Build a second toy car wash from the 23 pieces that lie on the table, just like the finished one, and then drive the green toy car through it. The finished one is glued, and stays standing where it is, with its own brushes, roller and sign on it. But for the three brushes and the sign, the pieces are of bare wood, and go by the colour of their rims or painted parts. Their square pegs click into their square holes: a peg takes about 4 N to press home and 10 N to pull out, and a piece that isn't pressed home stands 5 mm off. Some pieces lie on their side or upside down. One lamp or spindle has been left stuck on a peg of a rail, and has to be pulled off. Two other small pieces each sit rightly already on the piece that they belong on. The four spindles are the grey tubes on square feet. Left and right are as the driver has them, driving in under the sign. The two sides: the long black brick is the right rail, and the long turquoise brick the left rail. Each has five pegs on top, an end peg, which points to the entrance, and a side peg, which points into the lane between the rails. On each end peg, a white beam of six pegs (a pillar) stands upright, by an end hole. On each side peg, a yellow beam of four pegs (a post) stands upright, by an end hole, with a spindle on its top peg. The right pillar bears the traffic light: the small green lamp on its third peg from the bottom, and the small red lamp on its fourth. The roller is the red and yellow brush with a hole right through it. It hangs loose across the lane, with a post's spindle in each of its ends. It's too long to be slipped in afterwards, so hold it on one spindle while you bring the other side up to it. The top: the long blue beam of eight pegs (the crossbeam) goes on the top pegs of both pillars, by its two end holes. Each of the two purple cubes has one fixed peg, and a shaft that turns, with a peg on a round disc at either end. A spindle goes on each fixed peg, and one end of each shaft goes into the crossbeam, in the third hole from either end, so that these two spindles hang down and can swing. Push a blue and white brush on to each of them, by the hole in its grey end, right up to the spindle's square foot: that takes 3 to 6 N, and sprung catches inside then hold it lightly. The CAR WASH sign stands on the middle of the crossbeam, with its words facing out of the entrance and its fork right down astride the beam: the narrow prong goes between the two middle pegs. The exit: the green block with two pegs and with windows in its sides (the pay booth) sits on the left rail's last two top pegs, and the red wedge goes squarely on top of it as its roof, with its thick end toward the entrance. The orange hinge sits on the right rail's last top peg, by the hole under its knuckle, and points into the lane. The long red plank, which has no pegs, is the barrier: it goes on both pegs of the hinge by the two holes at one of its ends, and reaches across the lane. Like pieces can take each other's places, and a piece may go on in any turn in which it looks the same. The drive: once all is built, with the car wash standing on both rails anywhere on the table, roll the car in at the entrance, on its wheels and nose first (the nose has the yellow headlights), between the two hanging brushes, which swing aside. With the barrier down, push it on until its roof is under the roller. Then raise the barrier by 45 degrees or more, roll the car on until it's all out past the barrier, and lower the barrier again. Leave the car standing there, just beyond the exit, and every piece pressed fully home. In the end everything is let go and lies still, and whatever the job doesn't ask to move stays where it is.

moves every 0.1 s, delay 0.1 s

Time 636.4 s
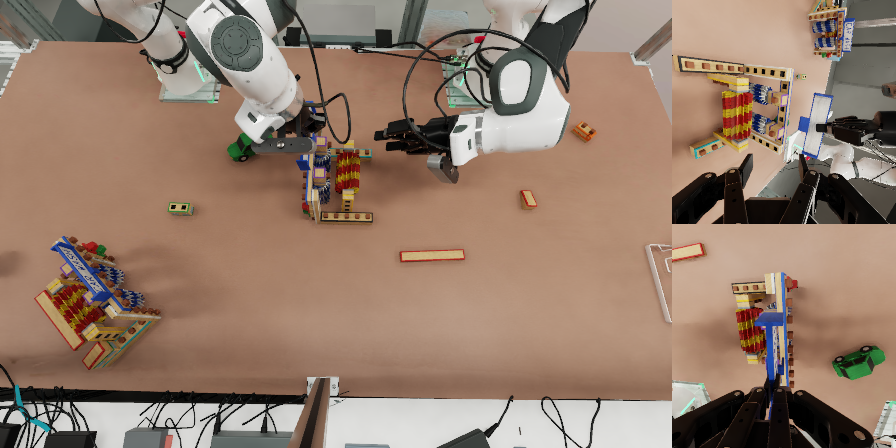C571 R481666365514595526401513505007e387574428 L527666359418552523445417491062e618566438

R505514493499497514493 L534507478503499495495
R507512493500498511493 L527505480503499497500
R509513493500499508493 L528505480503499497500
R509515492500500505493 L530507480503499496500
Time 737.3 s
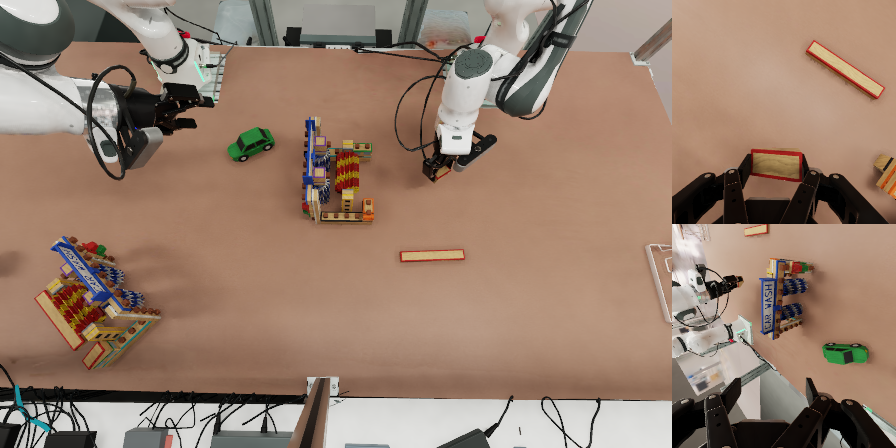C571 R429644363559566546429570491082e367565443 L572709363511598484418499442063e615565444

L462491512500513500490
L460492513500514500490
L456493516500515500490
L463493512500513500490
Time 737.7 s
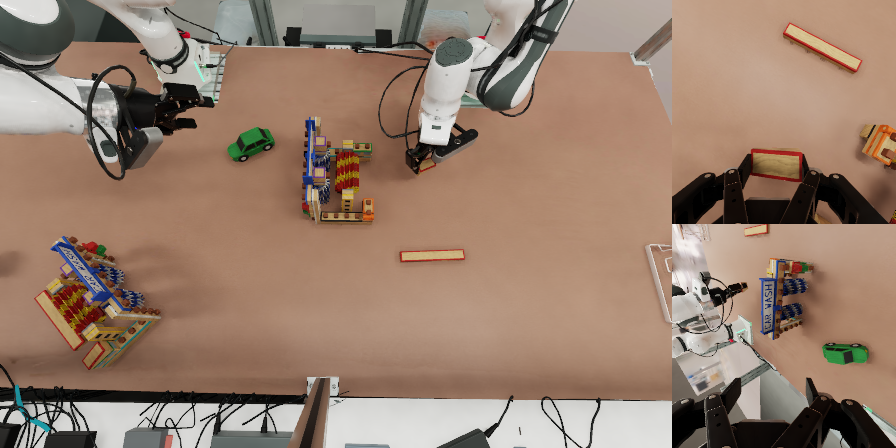C571 R429644363559566546429570491082e367565443 L561709368508598482412498452063e613565445

L462494513500514499490
L461495514500514499490
L456496518500516499490
L462497515500512499490
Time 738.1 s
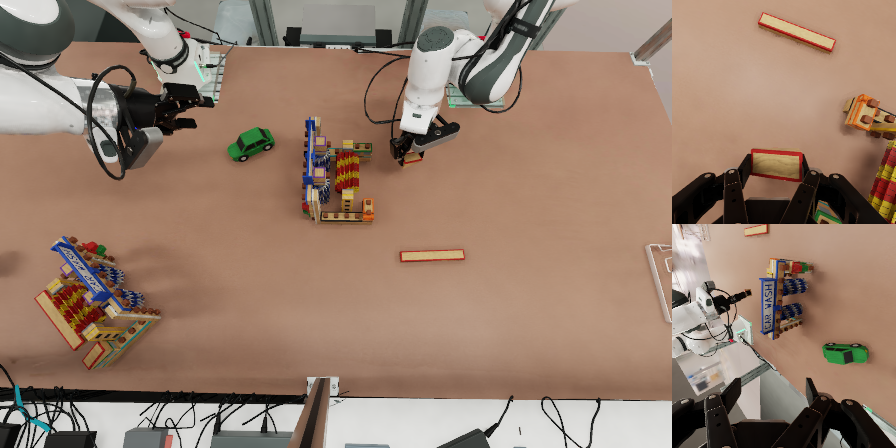C571 R429644363559566546429570491082e367565443 L551708373506598479407498464063e612565446

L462498518500512499490
L461498521500512499490
L458498525501514499490
L465497520501511499490
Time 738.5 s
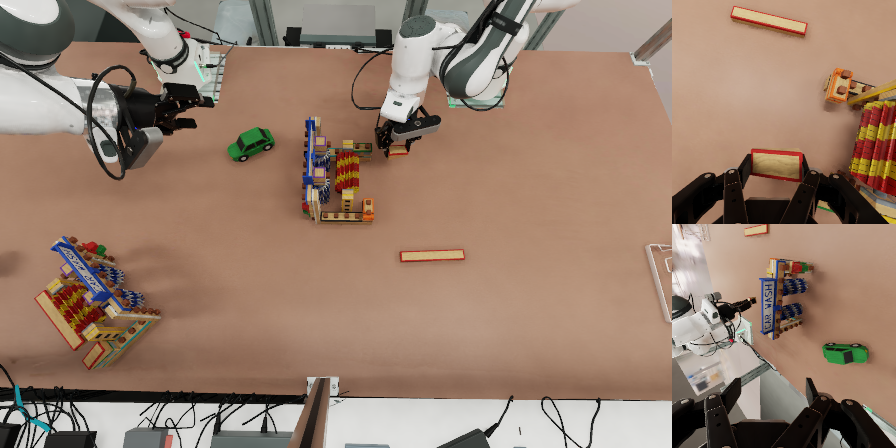C571 R429644363559566546429570491082e367565443 L541708379504597477403498477063e610566445

L465497521500511499490
L465497523500511498490
L463497525500511498490
L468497522500509498490
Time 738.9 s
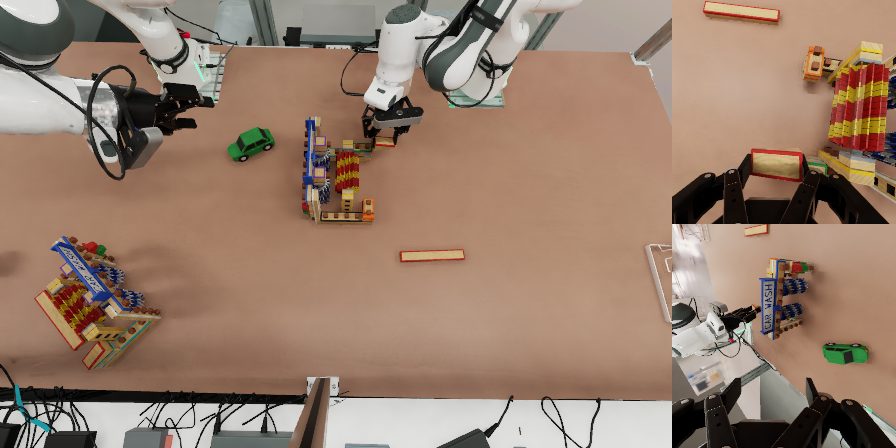C571 R429644363559566546429570491082e367565443 L532708387501597475401498488063e609566444

L470498516500508498490
L473499510500508498490
L475500507501507498490
L476500506501506498490
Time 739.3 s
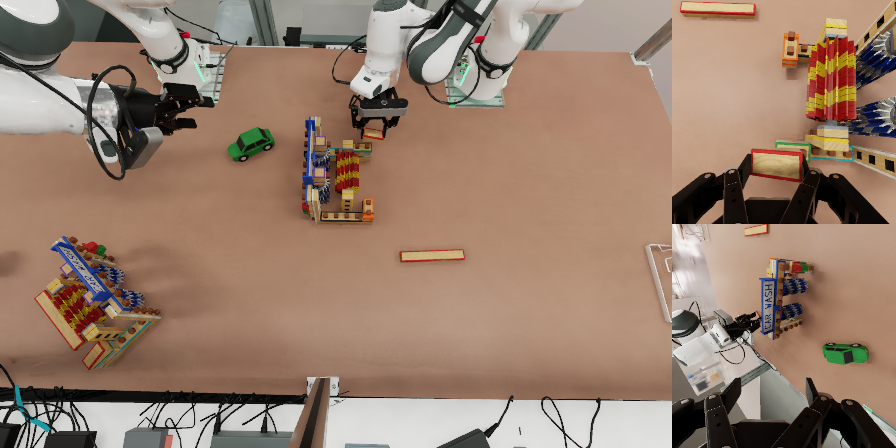C571 R429644363559566546429570491082e367565443 L525708392499596474400498497063e608567442

L480500503501504498490
L485502501501502498490
L490505499
L493507497
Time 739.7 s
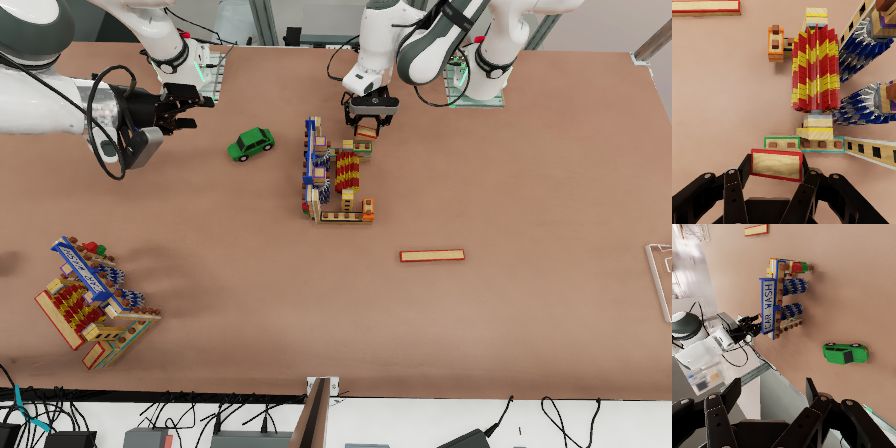C571 R429644363559566546429570491082e367565443 L522709393498597474400498501063e607568439

L494508496
L494508496
L493505497
L493502497
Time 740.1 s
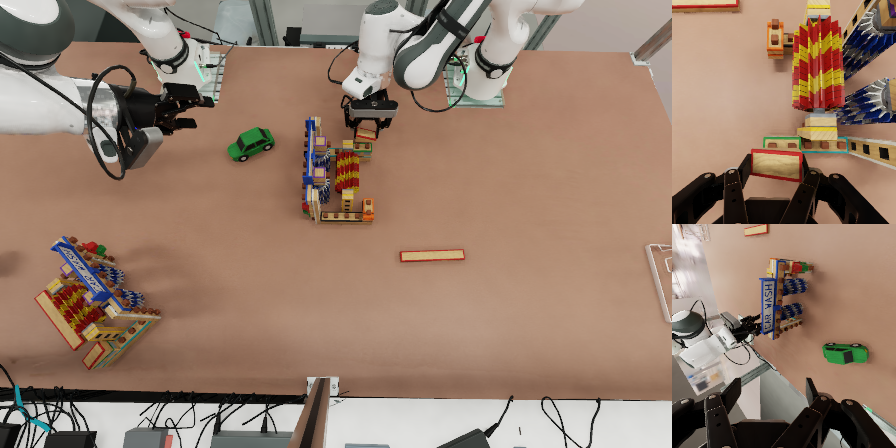C571 R429644363559566546429570491082e367565443 L522712393498597474400498501063e606569436

L493499496
L493497495
L494496495
L495497496
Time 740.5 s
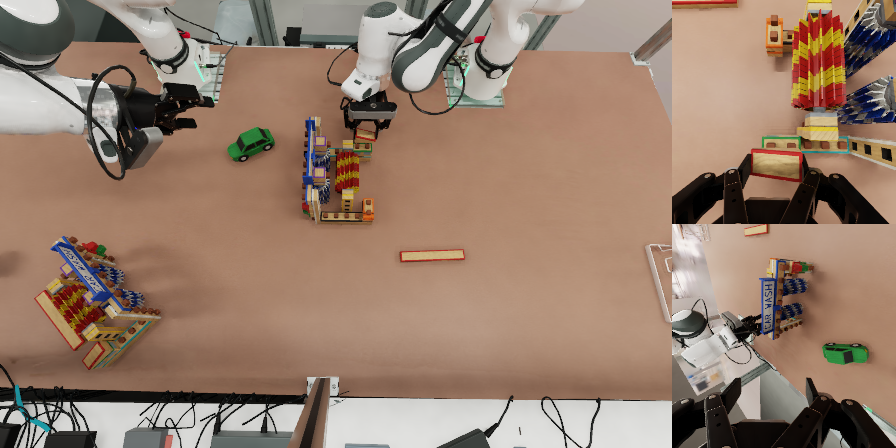C571 R429644363559566546429570491082e367565443 L521712393499597475400499501063e606570434

L496499498
hold
hold
hold
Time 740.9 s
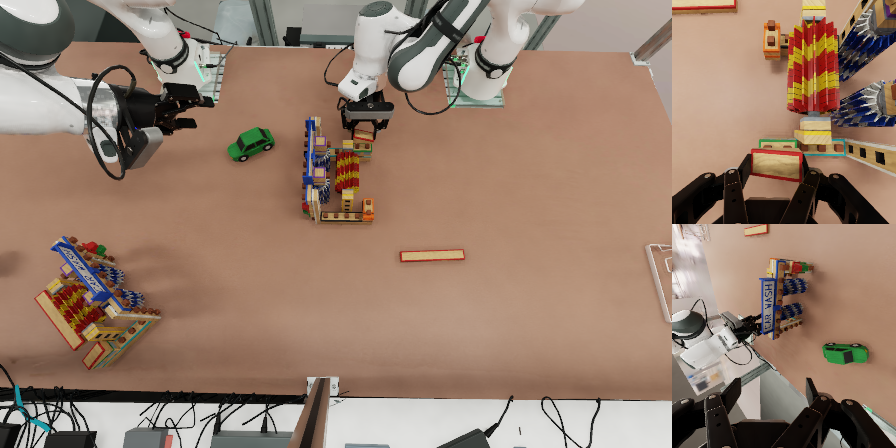C571 R429644363559566546429570491082e367565443 L520712392500597475400500501063e605570433

hold
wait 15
L501501498500501500490
L501503496501501499490
L500505494
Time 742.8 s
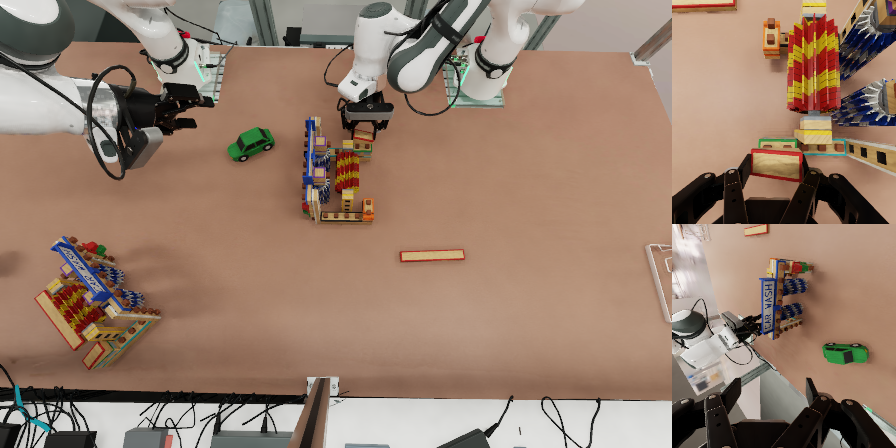C571 R429644363559566546429570491082e367565443 L520712392500597475400500501063e605571433

L499506493503501500490
L498507494504501500490
L496509495504502500490
L495509498504502500490
